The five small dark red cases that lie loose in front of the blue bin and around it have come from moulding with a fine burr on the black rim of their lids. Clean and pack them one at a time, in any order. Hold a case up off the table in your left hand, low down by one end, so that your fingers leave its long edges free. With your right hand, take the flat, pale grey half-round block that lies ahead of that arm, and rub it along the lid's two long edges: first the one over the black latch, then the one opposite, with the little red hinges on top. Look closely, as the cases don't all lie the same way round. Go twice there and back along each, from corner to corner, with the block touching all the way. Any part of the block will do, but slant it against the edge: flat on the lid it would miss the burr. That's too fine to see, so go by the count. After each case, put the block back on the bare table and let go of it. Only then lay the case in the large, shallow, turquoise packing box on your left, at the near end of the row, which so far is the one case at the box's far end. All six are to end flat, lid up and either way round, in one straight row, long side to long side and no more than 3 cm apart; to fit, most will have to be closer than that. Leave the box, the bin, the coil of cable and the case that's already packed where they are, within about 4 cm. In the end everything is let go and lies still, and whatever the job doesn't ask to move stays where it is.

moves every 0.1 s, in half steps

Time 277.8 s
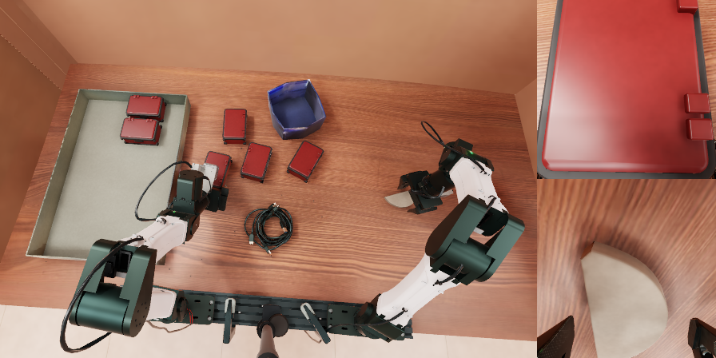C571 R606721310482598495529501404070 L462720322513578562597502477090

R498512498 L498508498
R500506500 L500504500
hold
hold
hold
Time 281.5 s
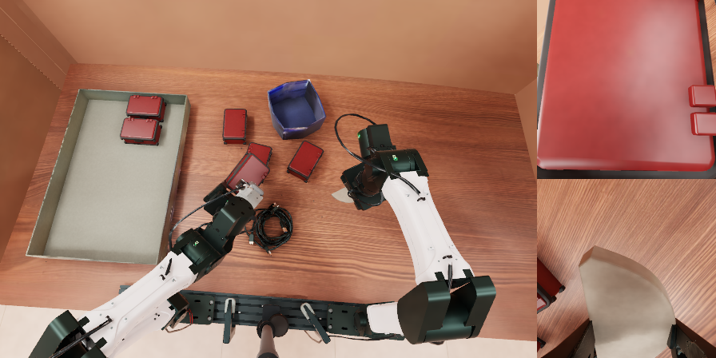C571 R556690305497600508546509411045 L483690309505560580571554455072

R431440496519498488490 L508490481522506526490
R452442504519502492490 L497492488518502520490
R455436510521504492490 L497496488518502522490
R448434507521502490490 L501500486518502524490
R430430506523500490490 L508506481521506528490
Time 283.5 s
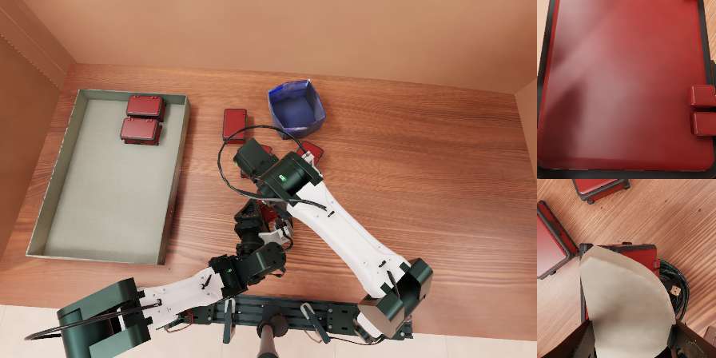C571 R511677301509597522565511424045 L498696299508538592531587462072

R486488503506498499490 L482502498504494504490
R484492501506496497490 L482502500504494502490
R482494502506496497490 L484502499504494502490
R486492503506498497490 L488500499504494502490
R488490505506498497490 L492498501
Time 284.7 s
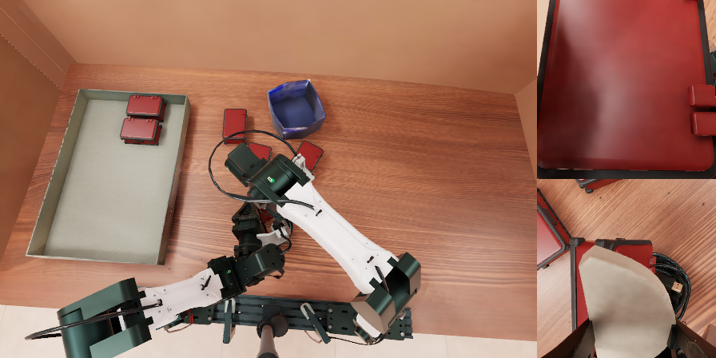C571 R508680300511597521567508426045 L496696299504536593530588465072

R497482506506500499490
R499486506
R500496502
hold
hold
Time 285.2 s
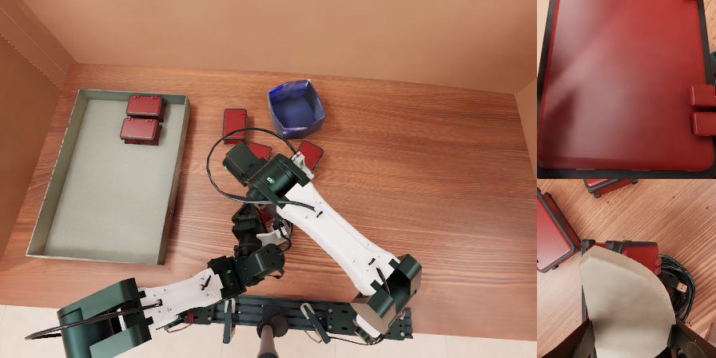C571 R508678300511597523567510426045 L496696299504536593531588465072

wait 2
R483520491500494500490 L502496500501504508490
R464538483500486500490 L504494502501508516490
R492538499498496500490 L504494502501508514490
R530534517494508497490 L506492501503506506490
R555528531492518499490 L510488503502502496490
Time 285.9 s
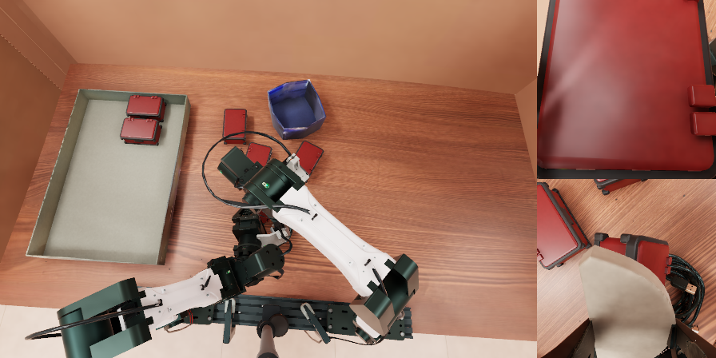C571 R506679302510596526568513427045 L496697299504536593526590464072

R572524542492524499490 L508490501501498490490
R570522538492522501490 L506492501501498488490
R569522534492522501490 L504494502499496486490
R573522532492522501490 L504496500499496484490
R569522528492520501490 L504496500499496486490
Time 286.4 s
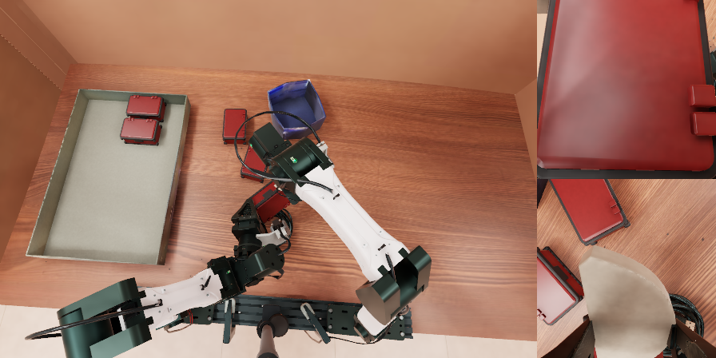C571 R521680311515596523554512416045 L496696299505536593532588465072

R548520516494514501490 L504500498497498492490
R527520506494506501490 L502504498496500496490
R489520485494494501490 L504494502500500498490
R459520470494484501490 L509482505506502497490
R438520457494476501490 L509482505506504501490
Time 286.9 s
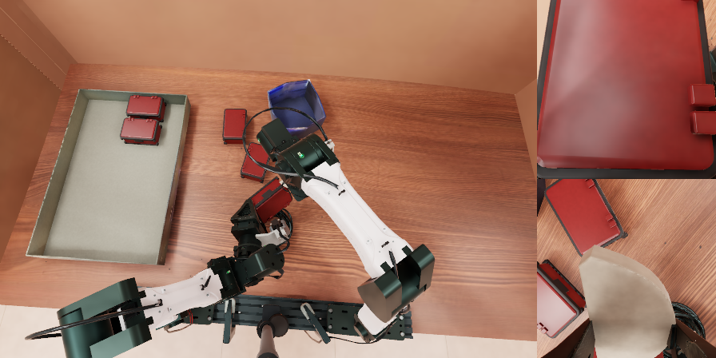C571 R522680312515596524553512416045 L496697298505536593533587464072

R427518446494472501490 L507484505505504508490
R429520444492472501490 L506486503505504510490
R433518442492474501490 L504488504503506514490
R439518441492474501490 L504490504503508516490
R447518446492476501490 L506490501503508516490
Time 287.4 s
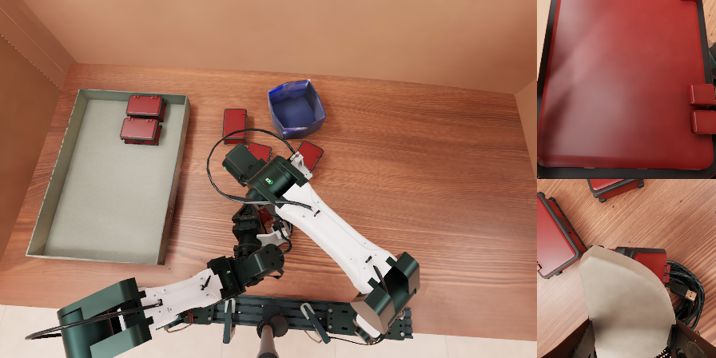C571 R507680302511596527568512427045 L496697299505536593527590465072

R469518463492484501490 L504496500499508514490
R482520474490490501490 L504502498497508512490
R503520492488500503490 L506494499500504502490
R525520510488508503490 L512482505503500490490
R548520526488516503490 L510484505503498484490
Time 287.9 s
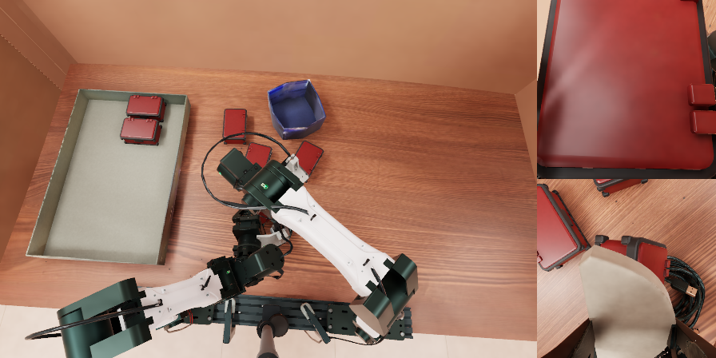C571 R506680302511596527568512428045 L495697298504536593523591464072

R568520538490522503490 L510486503502496482490
R570520538492522501490 L508490501500496482490
R571520534492522501490 L506492501498496482490
R573520532492522501490 L506492501498496482490
R571520530492522501490 L506494501499496484490
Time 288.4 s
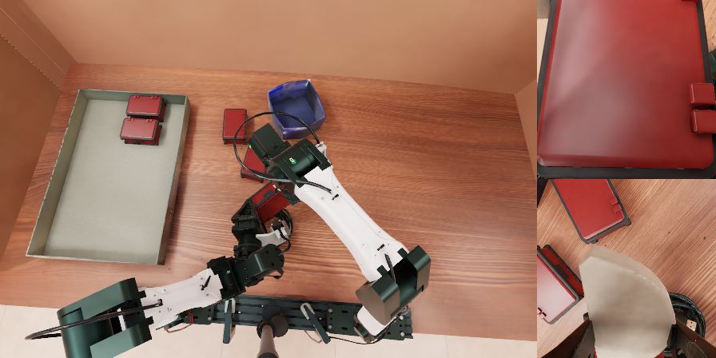C571 R520680311515596524554512417045 L496697299505536593531588465072

R550520518492514501490 L506498499497498490490
R529520505492506501490 L504502498496500496490
R489520485494494501490 L504490502502500498490
R457520468494482501490 L511476507508500495490
R438520455492476499490 L511476507508502499490
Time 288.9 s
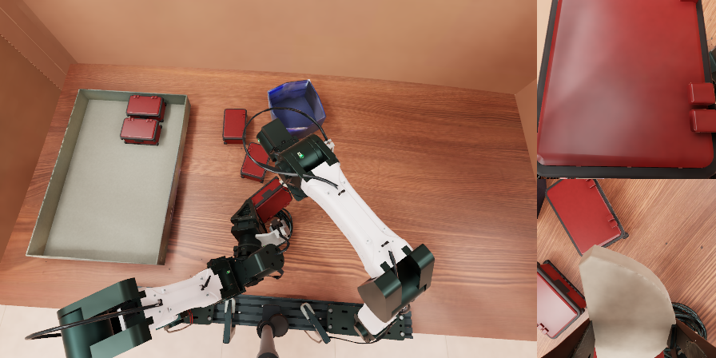C571 R522680312515596524553513416045 L496697298505536593533587464072

R427518444492472501490 L507480505507504507490
R429520444490472501490 L507482505505504510490
R432520440490472501490 L506484503505506512490
R434520440492472501490 L506486503503506514490
R447518444492476499490 L506488503503506514490
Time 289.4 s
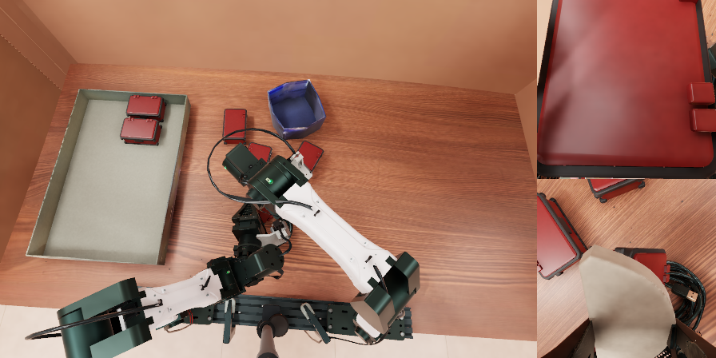C571 R506680302511596527568513427045 L496697299505535593527590465072

R468518461492484499490 L504494502501506512490
R486520473490490501490 L504500498497508512490
R500496482490496505490 L506500499488506499490
R519472490491502507490 L508496499479504486490
R526460498495506507490 L518488502480502474490
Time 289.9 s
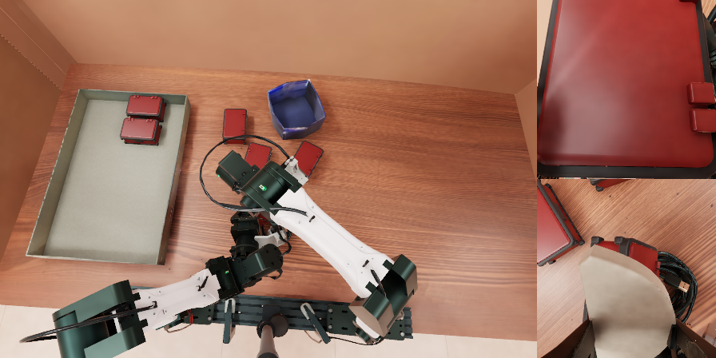C571 R506679299512596525569510429045 L494699297504542591520588458072

R540450519503512512490 L525480506479500464490
R557450529507518513490 L523484506477500462490
R567450528509520515490 L520484504475500464490
R572452520509520513490 L524484504470500460490
R575462509507518511490 L526484504466500455490
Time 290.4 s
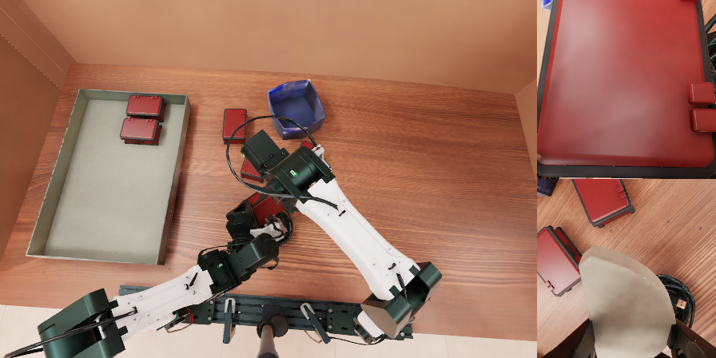C571 R517671305510595528559517421045 L493699297509556582535576445072

R556496499512518519490 L528484501462500451490
R535528491516516527490 L530484499459500449490
R519528482510510521490 L532484497457502450490
R514518479501506512490 L532482497457502450490
R509506489499504508490 L534480495459504449490
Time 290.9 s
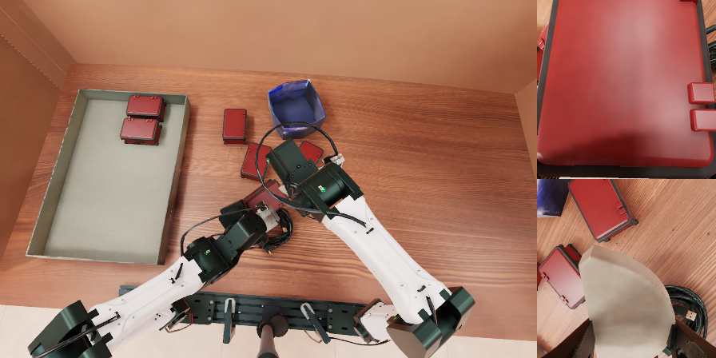C571 R522673305504593537551530419045 L493700297520572566554548431072

R507504493499502506490 L536478493459504449490
R507502493499502506490 L536478493459504449490
R507502493499502506490 L536476493459504449490
R505500493 L534476493459506449490
R502500496 L533478491459506449490
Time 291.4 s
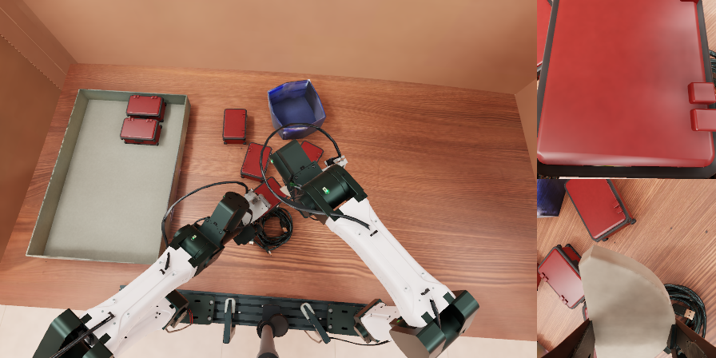C571 R523673305502593536549530418045 L494700297537580548566514426072

L533478491457506450490
L533480489456508452490
R488502497500496500490 L531476491458508452490
R473500494500492500490 L531474491459508449490
R453506490500486500490 L531472491464506451490
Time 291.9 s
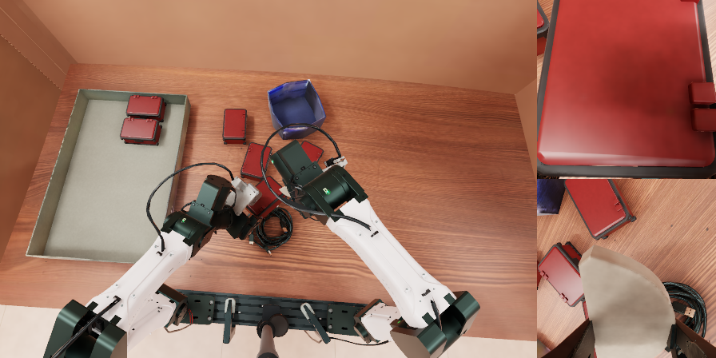C571 R522673304501593536550531419045 L494701296555579528568477430072

R441508489500482500490 L529472491468508457490
R437512490500482498490 L528470494473508462490
R449514494498486498490 L524470496481508470490
R456514498500490498490 L522470498483506471490
R462512499500492500490 L518472500483506471490
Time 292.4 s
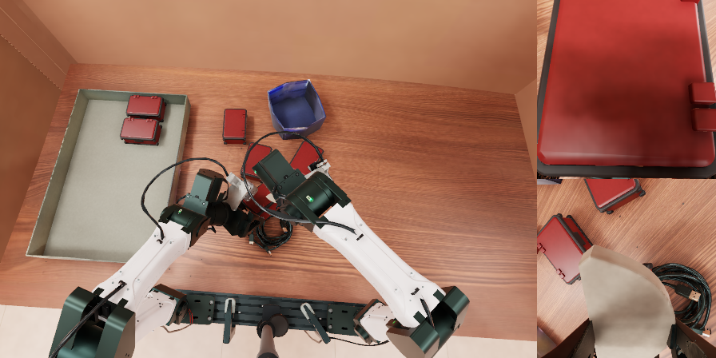C571 R514675301497593536556531423045 L496700295566573516564456437072

R466514499500492498490 L516474501484506473490
R470518499500492498490 L516474501486506475490
R472520499500492496490 L516472501488506475490
R478522496498494496490 L514472503490506477490
R481528494495494494490 L514474503490504477490
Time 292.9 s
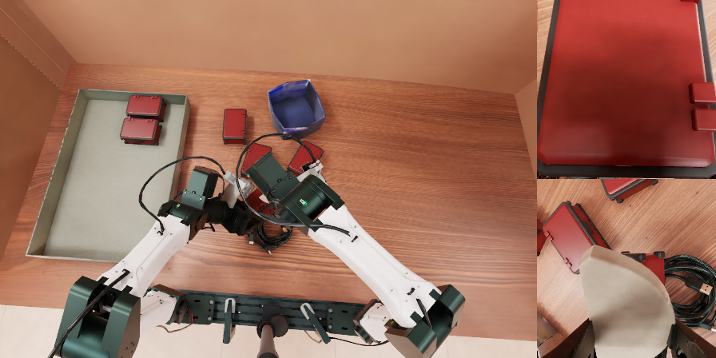C571 R510675301495593537558534426045 L497700295572568510560445442072

R483532493495494494490 L514472505488504475490
R485530493495494494490 L514474505490504479490
R487526493495494492490 L513474507494506482490
R488520495495496494490 L513472507501506484490
R488520495497496494490 L511472507501506486490
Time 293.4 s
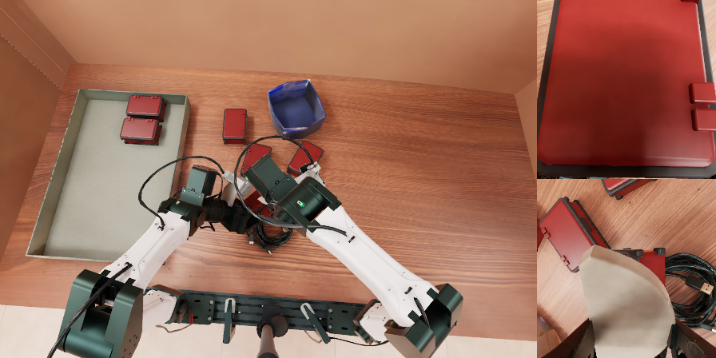C571 R509676301494593537559533426045 L497700294575565507558439446072

R490518497497496494490 L510476505503506488490
R490520497495496494490 L509476507503506488490
R494516499497498494490 L509480505503504490490
R496508498 L506486503501504494490
L504494500
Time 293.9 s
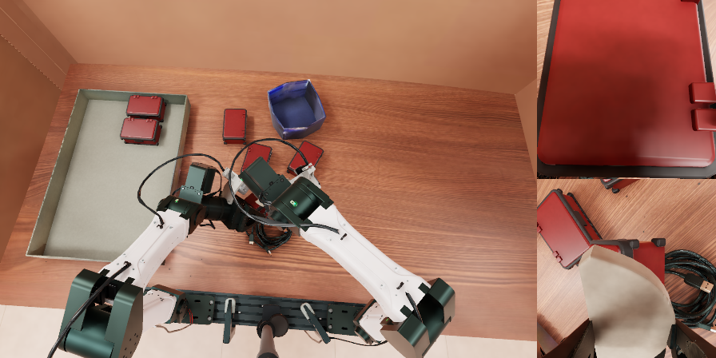C571 R508679300495593535561531427045 L498697295579561506554436445072

hold
R504498504
R504498504
hold
R491516489500498502490 L498500500492494499490
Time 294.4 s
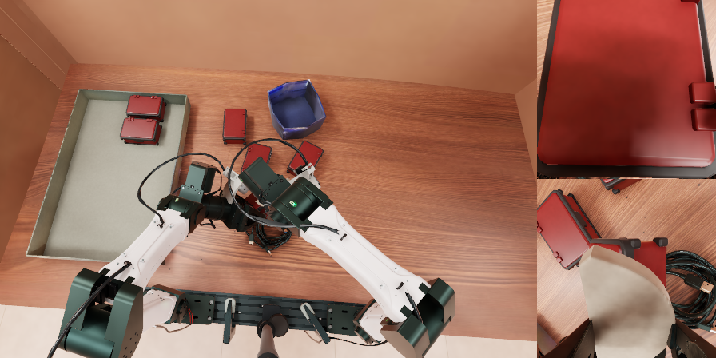C571 R508679300496593536561531427045 L499696295579561505553436444072

R480536474498494502490 L498498500484488499490
R503532490498502502490 L500498500488490499490
R531518507496512502490 L504492502496494496490
R556512523492520503490 L506486501505502493490
R575510535492526501490 L506486501510506495490
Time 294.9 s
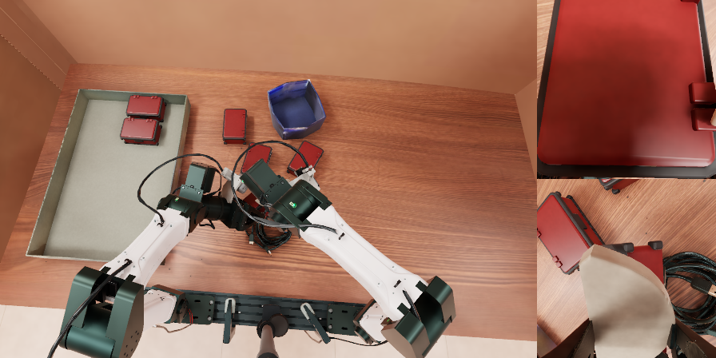C571 R509682302496593537556533424045 L498698295578563505556435449072

R580510539496526498490 L506486497512508495490
R577506535498524498490 L506488499516510497490
R579504535498526500490 L504490500516510499490
R577502533498524500490 L502492500516510499490
R552500519500516500490 L500496500512506501490
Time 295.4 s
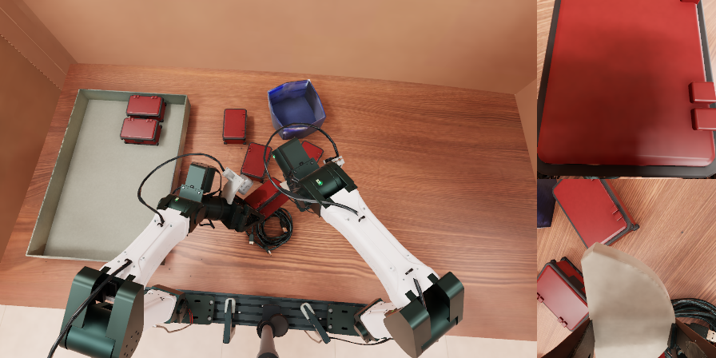C571 R525683311503593536542531415045 L498698295578562505554437443072

R527500508500508500490 L496500500509502505490
R489500487500494500490 L502492500504500498490
R461500473500484500490 L508484501501500492490
R440500459500478500490 L508484501497496492490
R421500447498472502490 L508486499493494493490
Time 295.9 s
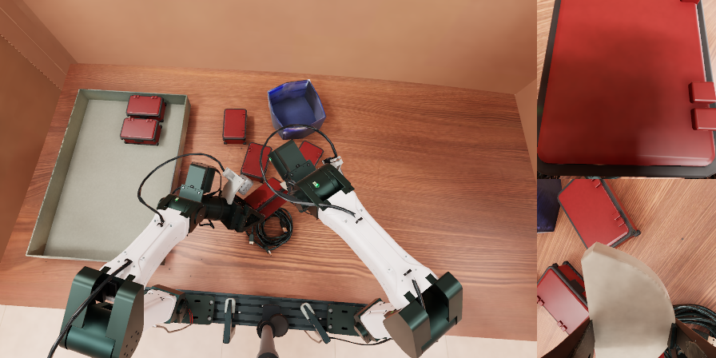C571 R522683309505592538546532417045 L498698295578563505554438444072

R414504439495468507490 L508484499491492493490
R422504439493470507490 L506486497489492493490
R426504436493470507490 L506488497487492493490
R432504440493472507490 L506488499490492495490
R454504454493480507490 L502492500492492499490
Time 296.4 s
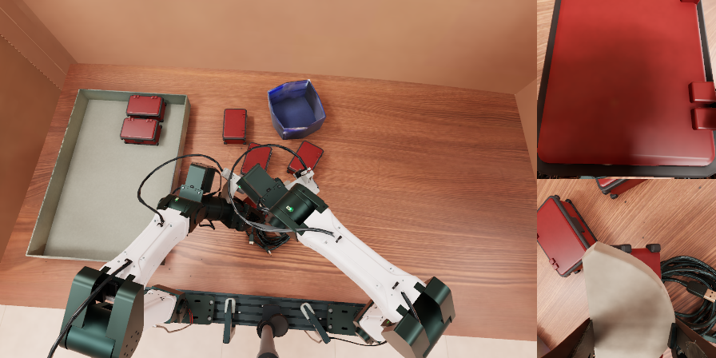C571 R507683300498592539560532427045 L498698295578563504556433451072

R473504468491488507490 L498498502496492502490
R506506495492500505490 L504490504504498496490
R529504515492510505490 L510482503509504491490
R553504531492518505490 L508484503513506493490
R572504542494524503490 L508484499514510495490
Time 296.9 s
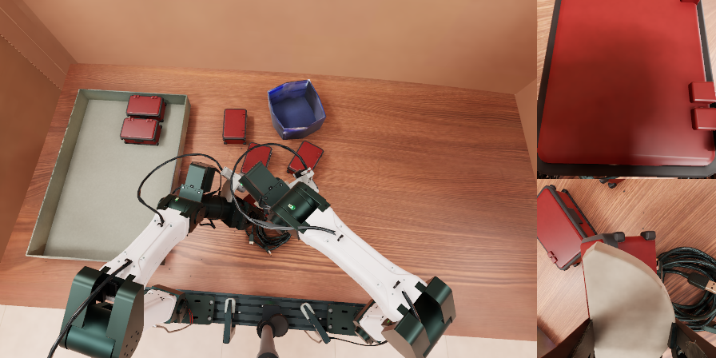C571 R509683301495593536557532424045 L498698296578562506556434450072

R581504549498526498490 L507488493514512495490
R580504541500526498490 L504490496516512497490
R580504537500524498490 L502492496516510499490
R577504535500524498490 L502494496514510501490
R556502525500516498490 L500498496510506503490
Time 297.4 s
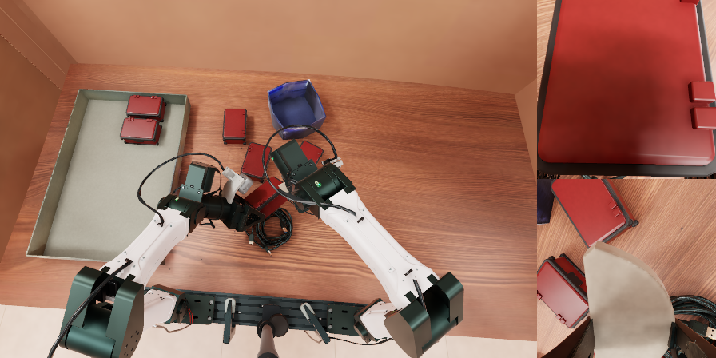C571 R524684310502593535542531415045 L498697296578562505553438443072

R533500513500508498490 L496502496507504505490
R491500491500494500490 L502492498502500498490
R462500475500484500490 L510482501501500492490
R440500461500476500490 L510482501497496492490
R427500452498472500490 L508484501493494493490
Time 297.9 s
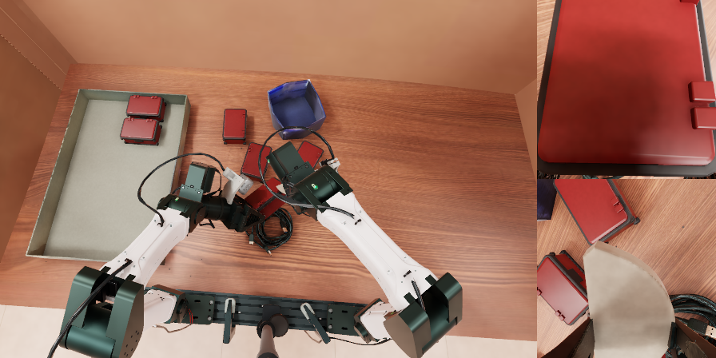C571 R520683308502593537547532417045 L498698295578562505553437443072

R429502450498472502490 L508484499491494493490
R431502446496472502490 L508486499489492493490
R428502440496470502490 L506486499489490493490
R435504444494472503490 L506488501490490495490
R456504458494480505490 L502494500492492499490
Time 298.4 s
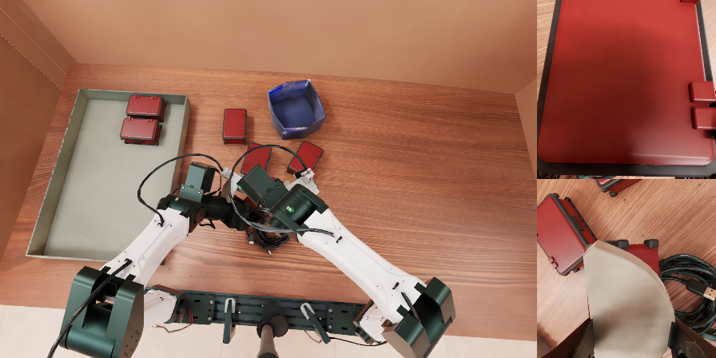C571 R507683300497592538560532427045 L498698295578562505556433451072

R473506470492488505490 L498500498494492503490
R499480488492496505490 L498498500498496502490
R514456499492502505490 L500496500502498502490
R517440507495504507490 L500494500
R525436528499510510490 L500494502
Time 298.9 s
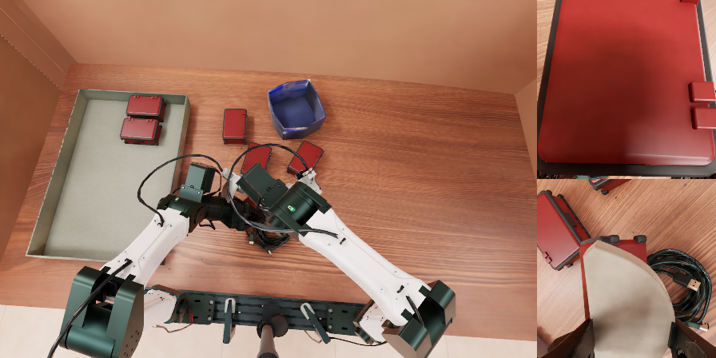C571 R509679298499594535560528425045 L498698295578562504556432452072

R540438543503516510490 L500494504
R548446546503518508490 L500494502
R539466531501512508490 L496490504504496502490
R530486517499504506490 L495486507506494501490
R545506508495502507490 L483480512507486507490
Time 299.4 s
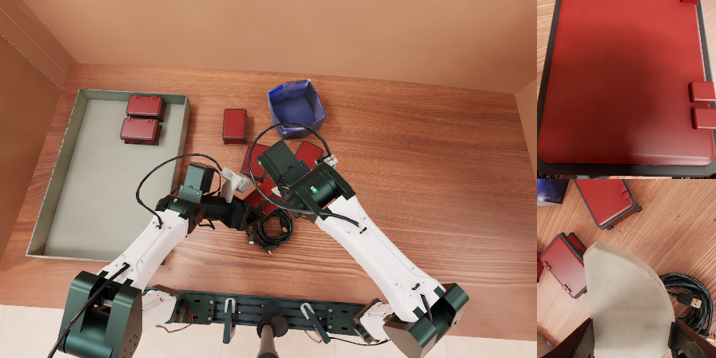C571 R519673305502594535550530419045 L498696295578562506557433451072

R563516504491500507490 L473478516507478513490
R562516500491500507490 L469480517505478516490
R560512499493498509490 L466484519506474518490
R562512498495496510490 L462484523506472520490
R572518498493498509490 L458480526506468522490
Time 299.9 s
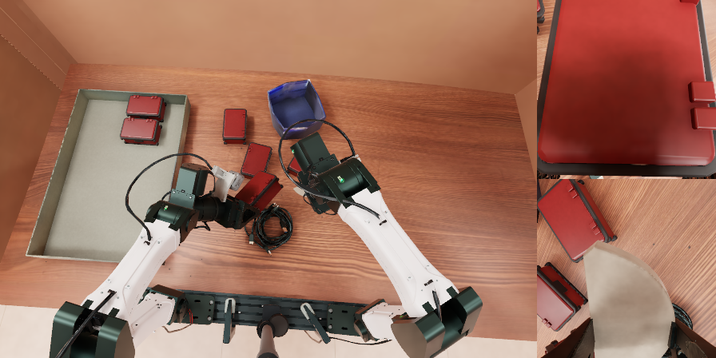C571 R534679306503596528545524414045 L493692297571568518568441456072

R552510497495496509490 L466484523506474518490
R550512498495494509490 L464488525506472518490
R556514499495496510490 L460492524506470520490
R572518500495498509490 L456488526508468521490
R552510497497496508490 L464488523508474517490
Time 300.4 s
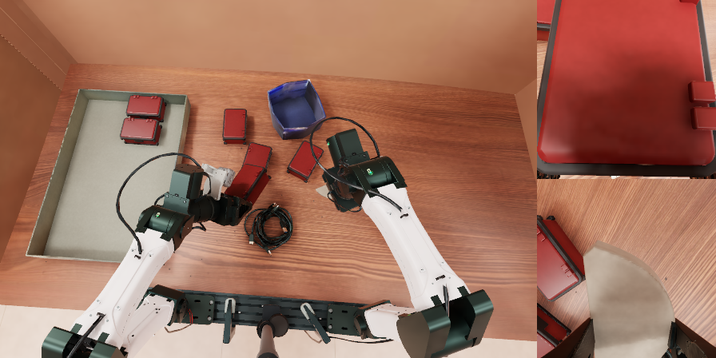C571 R548685307503598522541518411045 L487689300560574531579450465072

R550512498497494508490 L462492523506472518490
R554514501497494510490 L460494524506470520490
R568520502495498509490 L456494524508468521490
R550514500497496508490 L464492521508474517490
R548520502495494509490 L462494521508474519490
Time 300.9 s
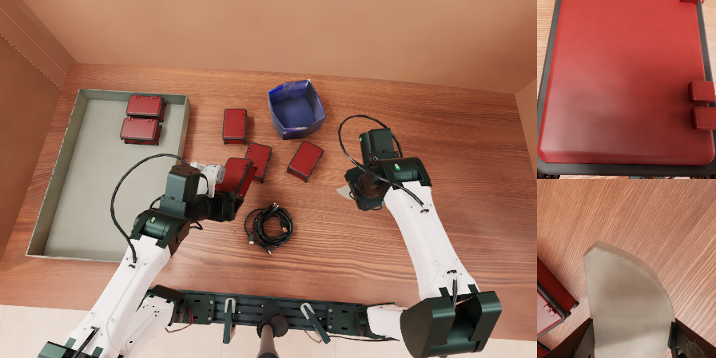C571 R561689307502598518538516409045 L480688304547578542588460476072

R554528503493496509490 L460494522506472522490
R569536504491498509490 L456494522508468523490
R550530502493496507490 L466492519508474517490
R548528502493494509490 L464494519510472517490
R556528503493496509490 L462494519510472519490
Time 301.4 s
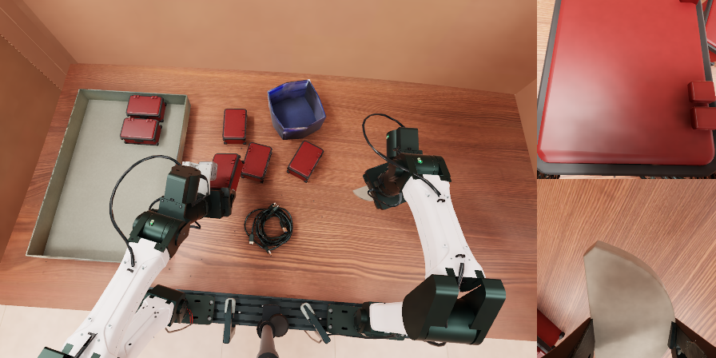C571 R575695308501599511535510407045 L474688307532580550594469488072

R571534508493498509490 L458494522510468523490
R553522509497496506490 L464496519508474519490
R552514515499496506490 L462496521510472519490
R560512521501496506490 L460498522510470521490
R574516523499500506490 L456500524512468523490
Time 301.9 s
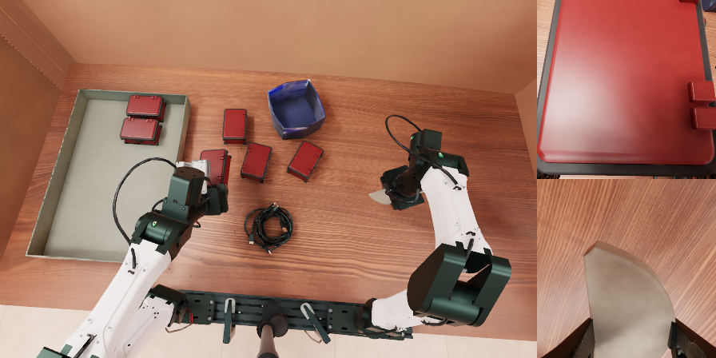C571 R588702307500600503532503405045 L468688309516581557598480500072

R558512519501498506490 L462502521510472519490
R556514519501498506490 L456510520508470521490
R556516519503498506490 L455518518506468522490
R558520519501500506490 L455520516506468524490
R546514516 L459522510504472520490
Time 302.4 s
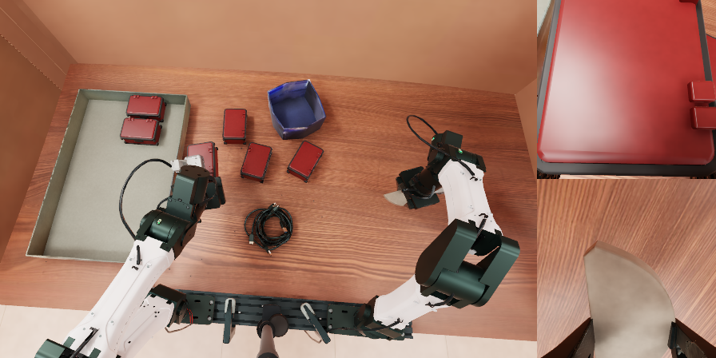C571 R600709308498600498529498404045 L462687314500578563598489514072

R534512519504496504490 L461524508504474520490
R528512518506496503490 L462528505502476520490
R526514520506498503490 L464532501500478518490
R524510516506498503490 L466534497500480518490
R520506516506498503490 L470530497499482516490
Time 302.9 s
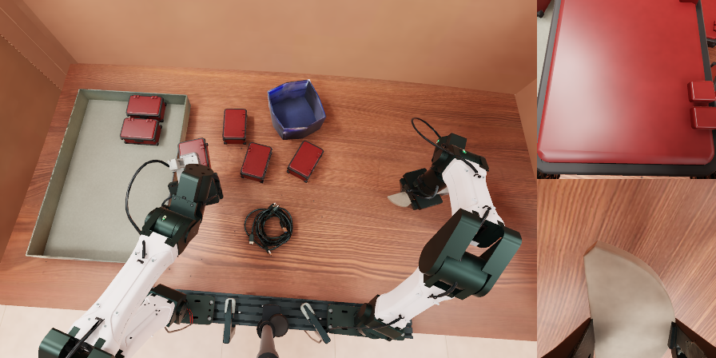C571 R604713308497600496530497405045 L458688316488575565597494524072

R518502519508498501490 L473530494497484514490
R514504519508500501490 L473528494497486514490
R512506517508500501490 L475528494499486514490
R509510513506500503490 L475528494499486514490
R507506509 L479528492497488512490
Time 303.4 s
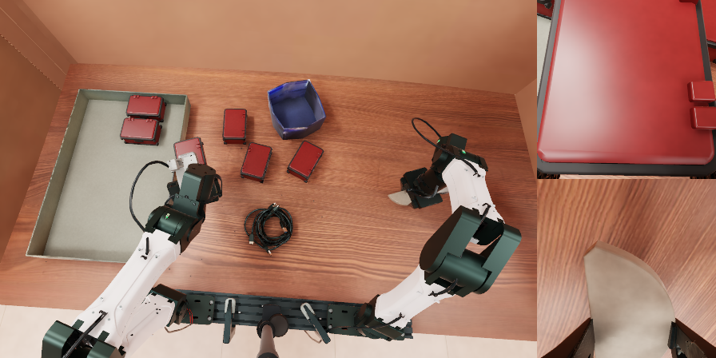C571 R605715310498600497530498405045 L456689317482574565596497529072

R507504505 L481526490497490510490
R505500506 L485522489497492510490
R505498506 L485522489497492510490
R505500506 L485522489497494510490
R505500508 L485522489497494508490
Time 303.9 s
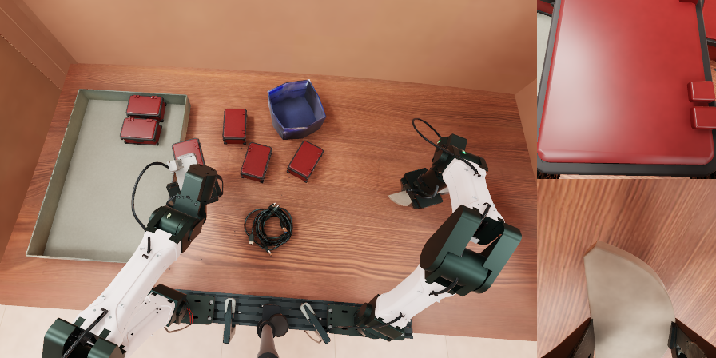C571 R606716310498600497529498404045 L455690317480574565595500531072

R503498506 L489518493497494506490
R501498506 L494510497
R499498506 L496504498
R501498506
R500498504
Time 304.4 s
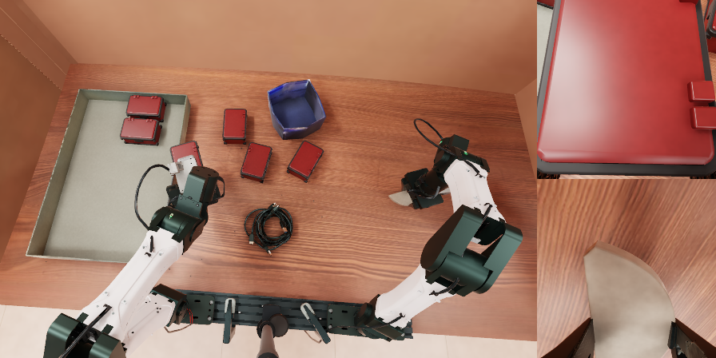C571 R606716310496600498530500405045 L454692316476574563594502533072

R502498504
R502498504
R502498502
hold
hold
R500502500 L496500502500498500490
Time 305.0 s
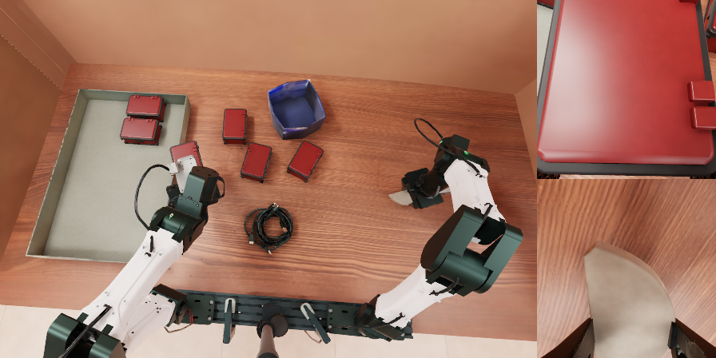C571 R606716310496600499530500405045 L454692316476574563594502533072

R500504500 L491502507500494500490
R500514498500500498490 L475502516500482498490
R500524496 L464502525498470498490
R495534490496502498490 L445496537500456496490
R492544481492502499490 L438484548504450496490
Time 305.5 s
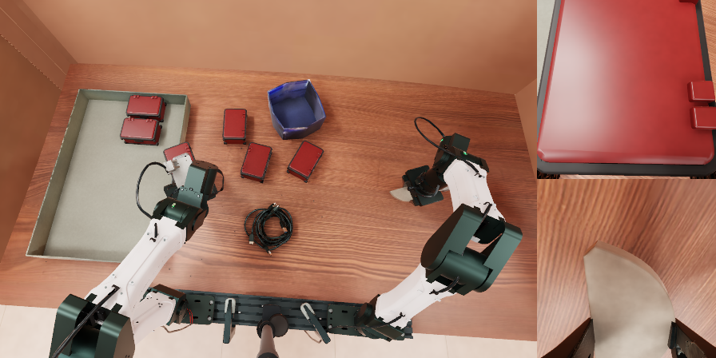C571 R608717313498600503530504405045 L448696318468577556589504546072

R488540475490502501490 L432480552508444495490
R488534475490502501490 L430482552506444495490
R490524477490502501490 L430482550506442495490
R490520477490502501490 L428482553508442495490
R490518477490502501526 L430482552508442497490
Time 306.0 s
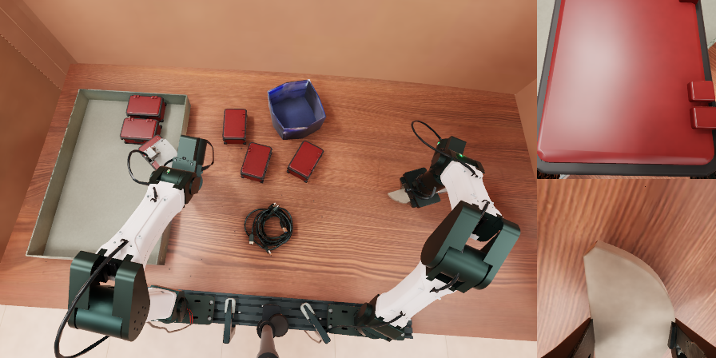C571 R607720313498600503530503405046 L435697326452579539568505573072

R490516477492502501526 L428484551508442497490
R490516477492502501522 L428486551508442497490
R494512480494502499500 L428486551510440497490
R499498490 L428486551510440499490
R500486496 L430488548510442499490
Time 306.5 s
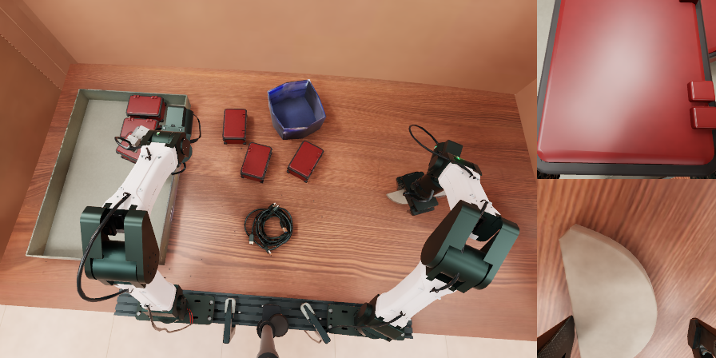C571 R607722310497600499529500404069 L422697334443580518538506592072

R500484500 L447488537510458501490
R500468502498500504500 L453494530510464501490
R500456502499500508500 L458498526506468501490
R503450514503500508500 L458500526504470502490
R504454522507500509500 L466506519504476502490
